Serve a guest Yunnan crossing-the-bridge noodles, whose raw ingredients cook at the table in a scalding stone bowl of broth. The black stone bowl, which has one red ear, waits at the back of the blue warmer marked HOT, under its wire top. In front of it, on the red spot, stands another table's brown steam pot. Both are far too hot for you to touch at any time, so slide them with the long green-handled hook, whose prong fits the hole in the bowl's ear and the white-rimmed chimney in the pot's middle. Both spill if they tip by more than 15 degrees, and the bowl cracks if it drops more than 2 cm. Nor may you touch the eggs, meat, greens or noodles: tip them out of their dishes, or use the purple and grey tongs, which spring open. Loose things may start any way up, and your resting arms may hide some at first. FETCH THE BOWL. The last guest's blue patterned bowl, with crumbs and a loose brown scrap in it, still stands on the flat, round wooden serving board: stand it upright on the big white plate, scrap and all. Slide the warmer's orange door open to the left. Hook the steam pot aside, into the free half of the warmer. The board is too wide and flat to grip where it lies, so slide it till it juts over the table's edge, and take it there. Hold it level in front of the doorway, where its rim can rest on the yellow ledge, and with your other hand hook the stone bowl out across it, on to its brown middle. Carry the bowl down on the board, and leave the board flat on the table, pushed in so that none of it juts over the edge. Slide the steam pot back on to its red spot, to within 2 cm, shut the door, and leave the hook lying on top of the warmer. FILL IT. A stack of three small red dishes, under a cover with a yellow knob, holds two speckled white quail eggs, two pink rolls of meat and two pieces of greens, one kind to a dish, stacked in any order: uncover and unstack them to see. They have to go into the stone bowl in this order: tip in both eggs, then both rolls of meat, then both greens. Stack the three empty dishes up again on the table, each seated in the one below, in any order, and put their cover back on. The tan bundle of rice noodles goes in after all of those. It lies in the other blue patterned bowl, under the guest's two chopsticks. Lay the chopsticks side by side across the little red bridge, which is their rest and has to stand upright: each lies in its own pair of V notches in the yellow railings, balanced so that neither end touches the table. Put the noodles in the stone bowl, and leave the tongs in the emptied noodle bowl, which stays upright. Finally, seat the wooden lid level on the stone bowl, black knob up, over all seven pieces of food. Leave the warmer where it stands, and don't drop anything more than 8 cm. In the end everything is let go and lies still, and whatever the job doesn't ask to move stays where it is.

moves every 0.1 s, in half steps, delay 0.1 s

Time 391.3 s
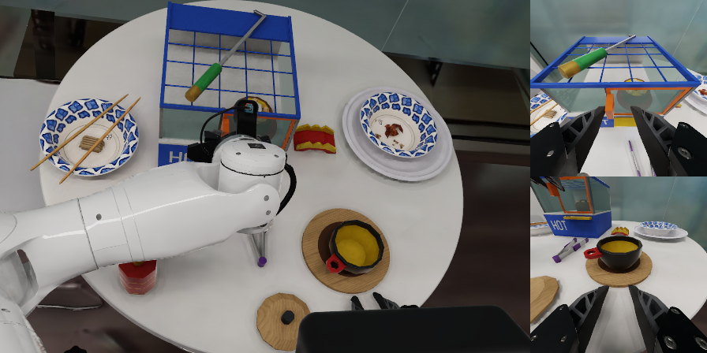C556 R584708328480543588598500522030e652623249 L519673382495558582600500506036e449635297

L491466440496516499500
L481482443492530501500
L461494446492532503500
L460502444492532503500
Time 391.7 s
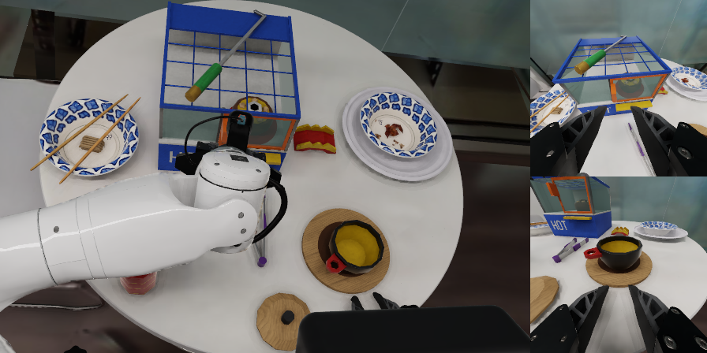C556 R584708328480543588598500522030e652623249 L517668370507561579600501491036e439631291

L454514444492530503500
L454518444494528502500
L461518459495518504500
L463522458495518504500
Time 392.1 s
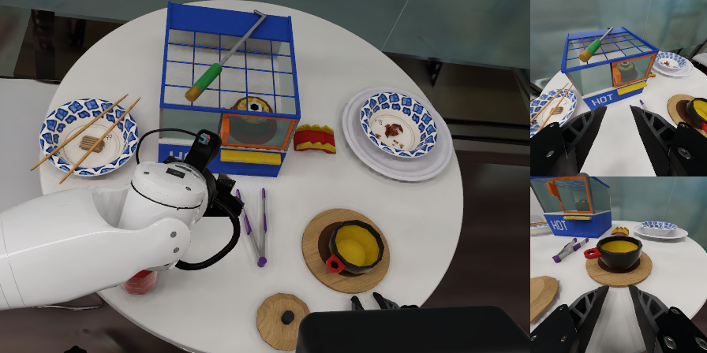C556 R584708328480543588598500522030e652623249 L510670360523564573595501469036e425622278

L461526451494522502500
L454530449493520505500
L455526448495520504500
L454526444494522502500
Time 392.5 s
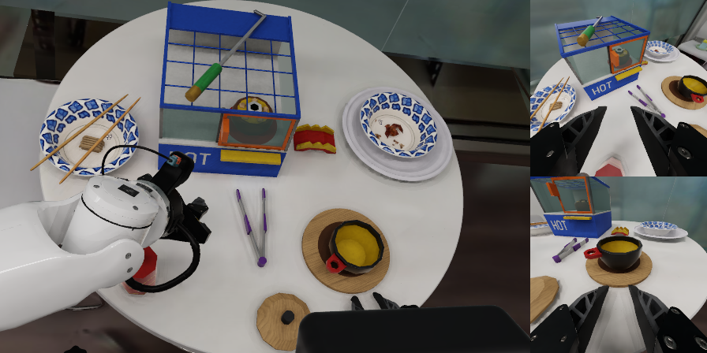C556 R584708328480543588598500522030e652623249 L503674350533566567589502454036e418614266

L455526448492520503500
L458524449495522504500
L459524451495522504500
L460524455495518504500
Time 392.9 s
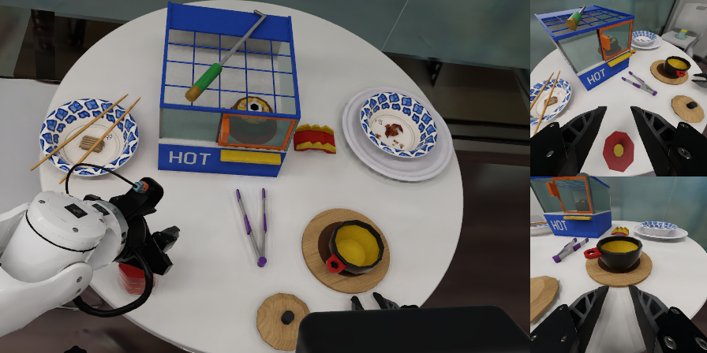C556 R584708328480543588598500522030e652623249 L495678340544569558579501439036e414606254

L477514477497508503500
L480512480496506501500
L481510477496510501500
L475512477497508503500
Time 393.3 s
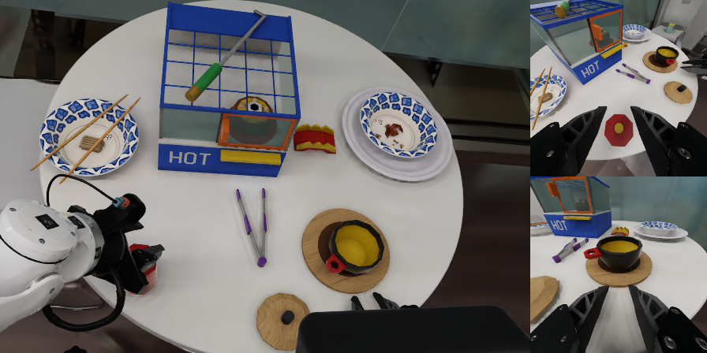C556 R584708328480543588598500522030e652623249 L491681334548570552573501432036e414601248

L480510482498506501500
L484510485498506501500
L484510487
L487508488499504503500
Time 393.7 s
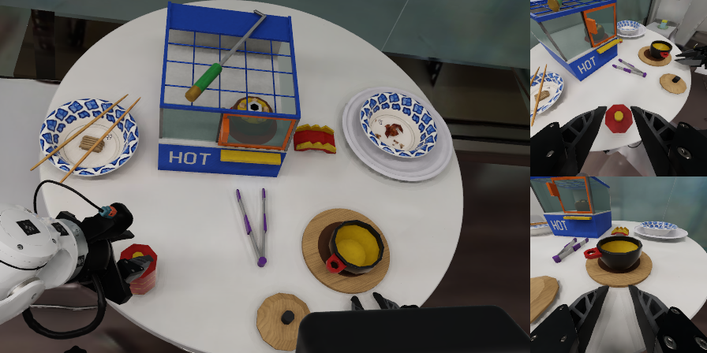C556 R584708328480543588598500522030e652623249 L489682331551571549569500428036e413599246

L486508486497506503500
L485508488
L487506494
L494504496
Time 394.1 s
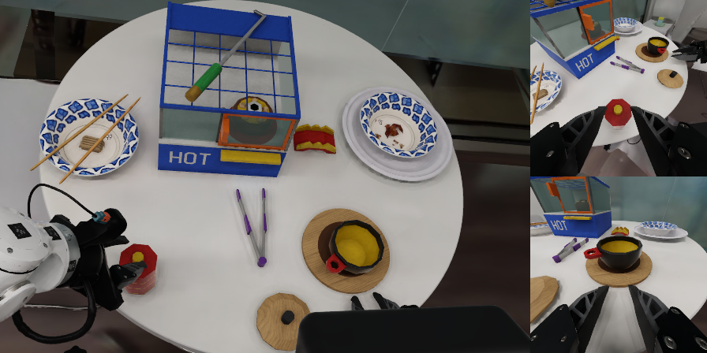C556 R584708328480543588598500522030e652623249 L487683329552572547567500426036e414598244

L495502498
L495502498
L497502497
L497502497
L495504498
L495504498
L495504498
L496502499
L496502499
L495502498
L496502499
L496502499
L497502499
L497502499
L497502499
L497502499
L497502499
L497502499
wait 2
L501514504
L504522505
L508524504499498498500
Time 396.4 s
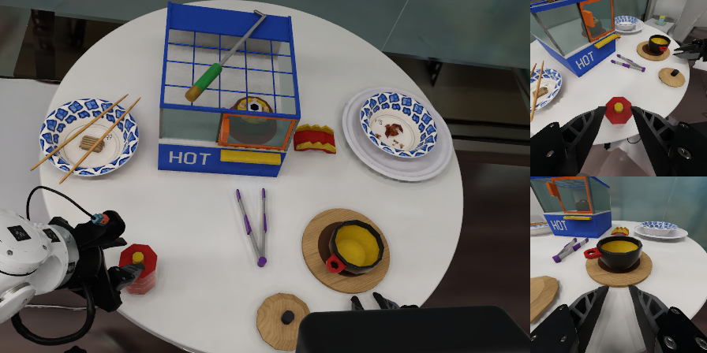C556 R584708328480543588598500522030e652623249 L487685329551572547567500426036e414598245

L505514502
L504512501
L503514503500498500500
L505516502
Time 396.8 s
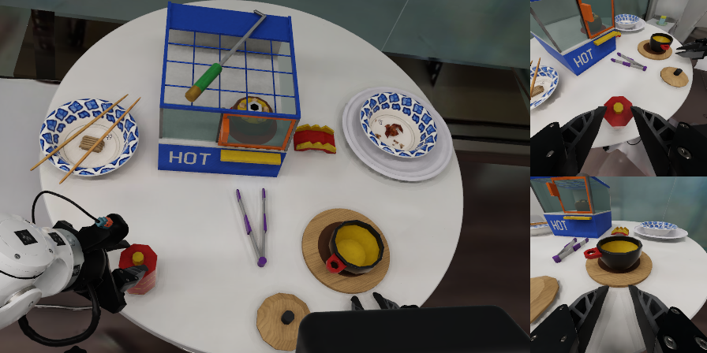C556 R584708328480543588598500522030e652623249 L487688329551572547568500427036e414600247

L505514502500498500500
L506514504
L505512502
L503506501
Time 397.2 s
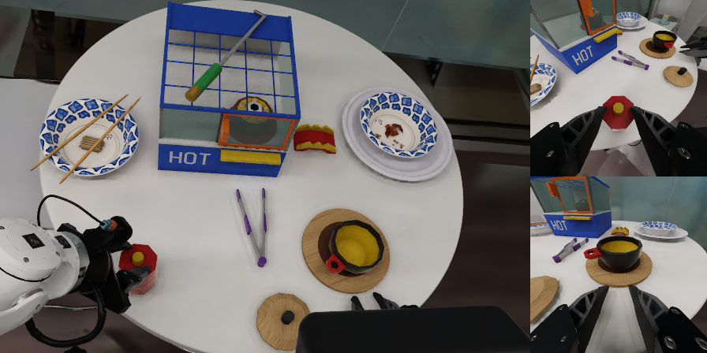C556 R584708328480543588598500522030e652623249 L488691330550572548569500428036e414602248

hold
hold
hold
L500500500500498500464
L500500500500498500464
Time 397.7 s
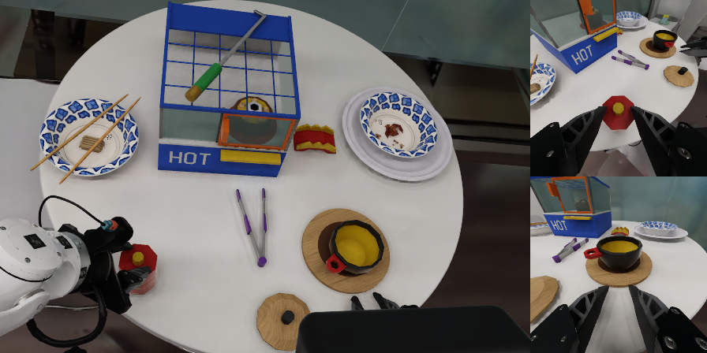C556 R584708328480543588598500522030e652623249 L488691330550572548569500428029e414603249

L503500497500500500479
L501502497500500500485
L501502497500500500485
L499502498500500500485
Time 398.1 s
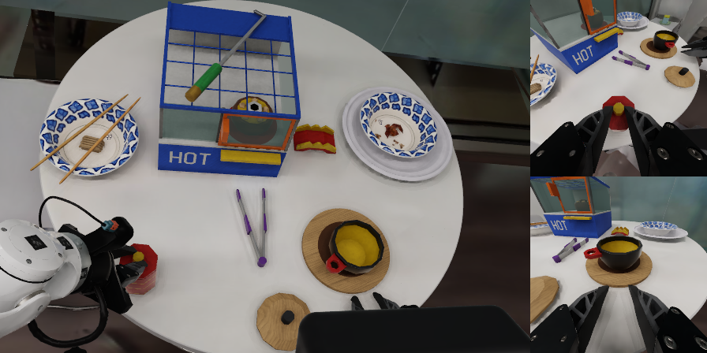C556 R584708328480543588598500522030e652623249 L488691330550572549570500428016e414603249

hold
hold
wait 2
R474486488501492496540 L499486498
R451472477502486493540 L499472498
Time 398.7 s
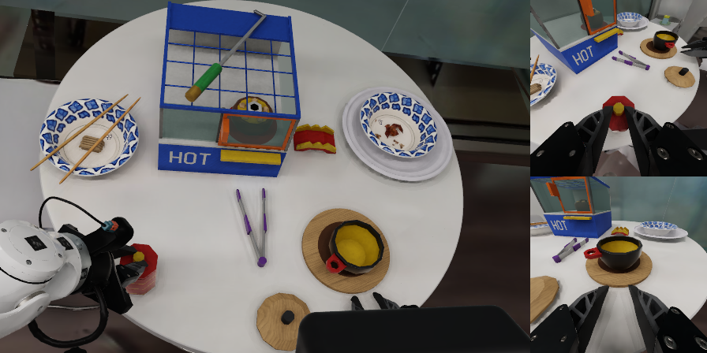C556 R583708328480543588597499523037e652623249 L488691330550572548570500428015e414602248

R440466471502484495525 L501460504
R440468475502484495506 L474468512
R437468478502484495500 L444478516
R436466483504486494500 L427486520501500504490
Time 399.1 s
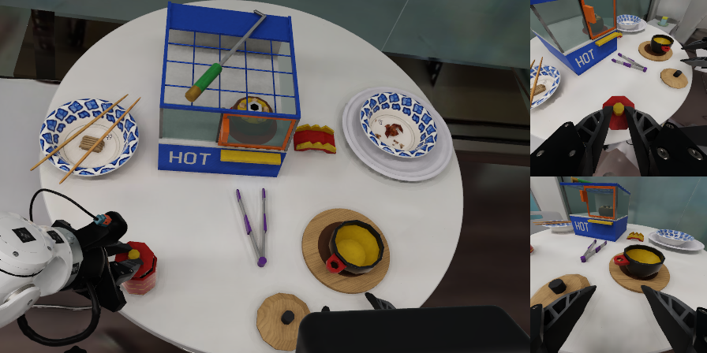C556 R572702323472543586594493534069e652623249 L485686330550572547569499428016e414599245

R442470487501482497500 L427490520
R448474491497478499500 L428492524
R451476494497476497500 L423494524
R471486496497488499500 L453494517
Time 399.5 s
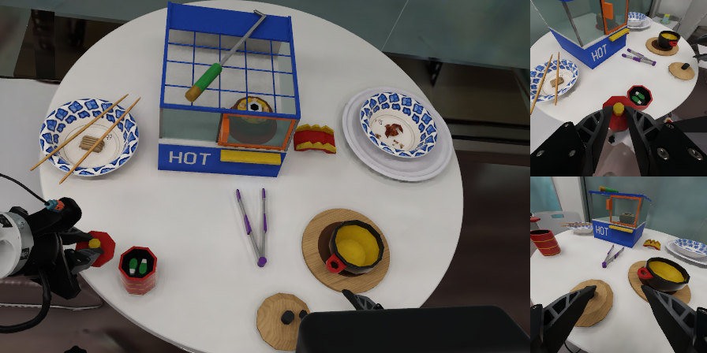C556 R560696320461544581587490548069e651624250 L471685332550573547569500427016e414596242

R470486498498488501500 L454492521
R454484498497480499500 L446488526503500497490
R447476500497476499500 L430488534
R441476502497474497500e496518525 L458492524
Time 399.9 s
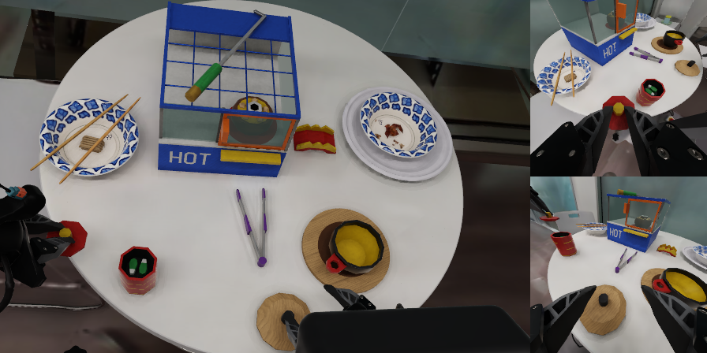C556 R552693319452547574581491559069e651625253 L460685335550572547569499428016e414595241

R434474505497472497500 L486492514
R449478506499480498500 L503492508
R448482508498480501500 L501492508
R434486507496474499500 L500494506
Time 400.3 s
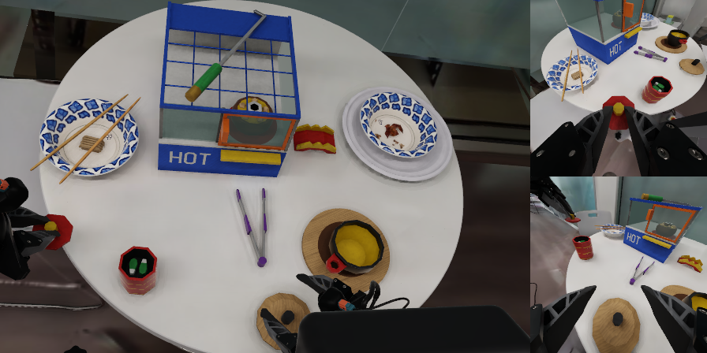C556 R541690320440550563568490572069e649630257 L456685337550572548569500428016e414595242

R447486511497480499500 L502494506
R445490512499480498500 L502494506
R434496511497476497500 L502494506
R439494514497480499500 L502494506
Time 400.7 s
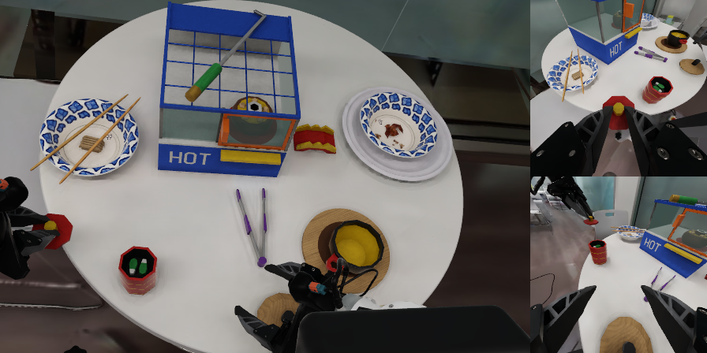C556 R528688321432553550554491583069e644640262 L456684337550572548569500428016e414595242

R439496514496478501500 L502494506
R433502514494472502500e459536568 L501496504
R448502515498480501500e468524559 L501496504
R450506514498480501500 L501498502
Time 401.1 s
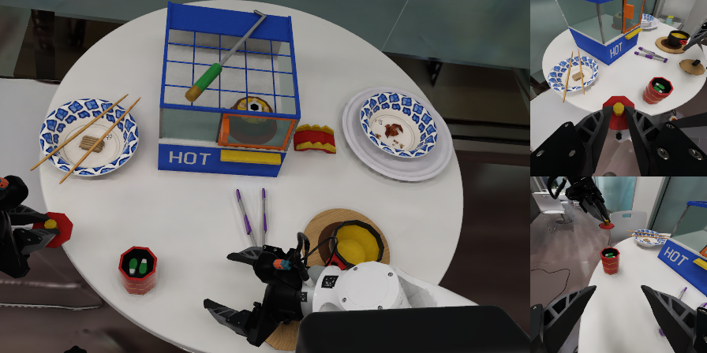C556 R516687323424554536539494592069e635649272 L456684338550572548569500428016e414595242

R440508509494476502500
R444508516496480499500
R454508513496484499500
R463508509498486501500
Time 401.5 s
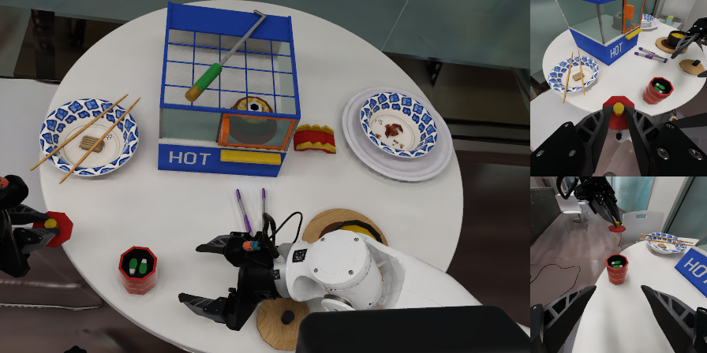C556 R505689325419555522525498597069e627653283 L456684338550572548569500428016e414595242

R471508508498490501500
R477506506498492501500
R479504506498492501500e485496529
R482502504e488496526
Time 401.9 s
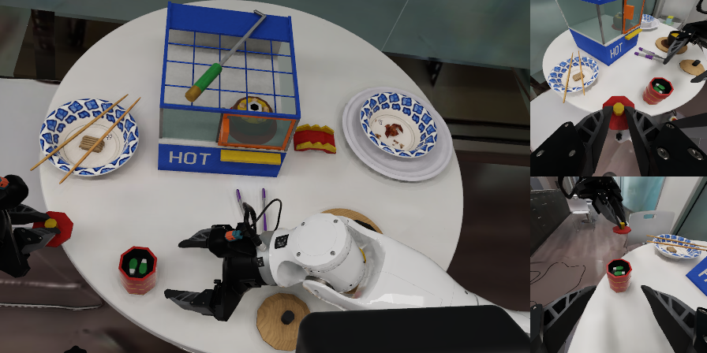C556 R499690327418555515518499598069e622654289 L456684338550572548569500428016e414595242

R486502503500496500500
R487502500500494500500
R485502501
R486502503498496501500
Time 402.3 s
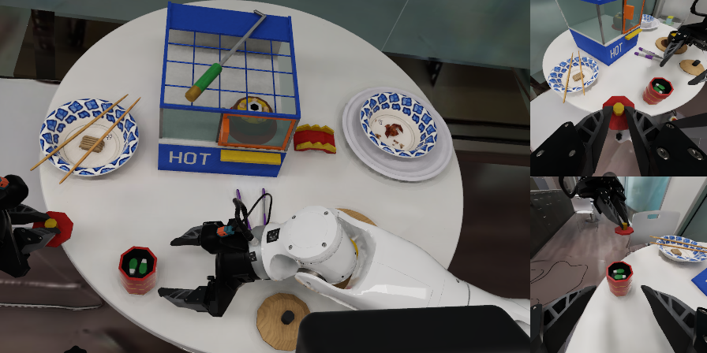C556 R497691327417555512514499599069e621653292 L456684338550572548569500428016e414595242

R490502502
R494500502
R497500497
hold
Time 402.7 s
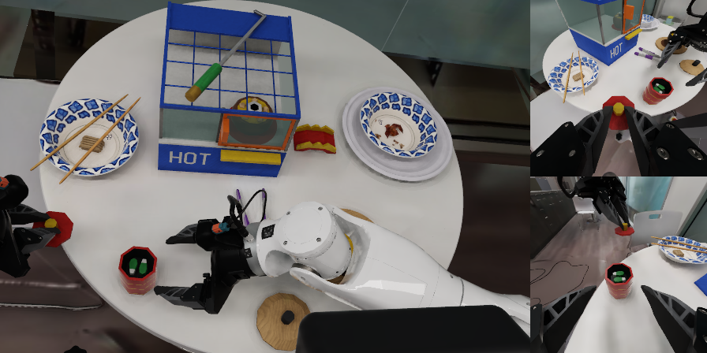C556 R495691328417555511513500599069e619653294 L456684338550572548569500428016e414595242

hold
R482508498500488500500
R467514497500478500500
R466518506500486500500
R472518506
